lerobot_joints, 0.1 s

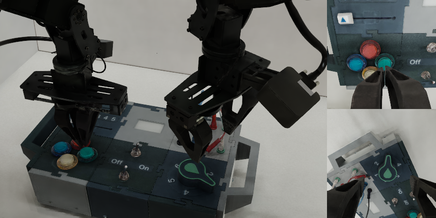R joints 39 5 19 -1 66 167, 282 -63 192, 2 1 -100, -81 59 -1, 66. L joints -27 9 25 0 56 -20, 319 140 130, -1 1 -100, -13 -99 -1, 0. Camera -117 -55 545, 78 12 -62, 15 -99 0
{"right_j1.pos": 39.4, "right_j2.pos": 4.5, "right_j3.pos": 18.5, "right_j4.pos": -1.4, "right_j5.pos": 65.6, "right_j6.pos": 167.1, "right_grip.pos": 98, "left_j1.pos": -26.6, "left_j2.pos": 9.3, "left_j3.pos": 24.7, "left_j4.pos": 0.1, "left_j5.pos": 56.0, "left_j6.pos": -20.3, "left_grip.pos": 0}

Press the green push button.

{"right_j1.pos": 39.0, "right_j2.pos": 3.2, "right_j3.pos": 19.1, "right_j4.pos": -1.6, "right_j5.pos": 66.4, "right_j6.pos": 166.9, "right_grip.pos": 100, "left_j1.pos": -26.7, "left_j2.pos": 9.8, "left_j3.pos": 24.9, "left_j4.pos": -0.1, "left_j5.pos": 54.9, "left_j6.pos": -21.1, "left_grip.pos": 0}
